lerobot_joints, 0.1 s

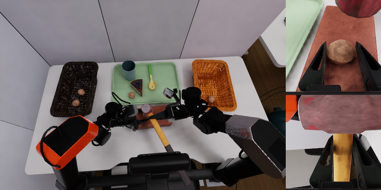R joints 33 100 -43 -33 63 59, 218 -21 166, -9 98 -20, 14 -18 -97, 24. L joints -35 114 -31 -62 -37 15, 269 2 61, 22 -93 -29, -97 -23 0, 39. Camera 50 29 766, 42 -3 -91, -7 -100 0
{"right_j1.pos": 32.8, "right_j2.pos": 100.1, "right_j3.pos": -42.9, "right_j4.pos": -32.7, "right_j5.pos": 62.8, "right_j6.pos": 59.2, "right_grip.pos": 26, "left_j1.pos": -35.3, "left_j2.pos": 113.8, "left_j3.pos": -31.3, "left_j4.pos": -61.5, "left_j5.pos": -37.4, "left_j6.pos": 14.7, "left_grip.pos": 43}

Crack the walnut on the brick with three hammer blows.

{"right_j1.pos": 31.9, "right_j2.pos": 97.3, "right_j3.pos": -54.7, "right_j4.pos": -2.2, "right_j5.pos": 64.5, "right_j6.pos": 38.0, "right_grip.pos": 0, "left_j1.pos": -35.2, "left_j2.pos": 111.7, "left_j3.pos": -32.3, "left_j4.pos": -58.1, "left_j5.pos": -36.6, "left_j6.pos": 14.5, "left_grip.pos": 0}
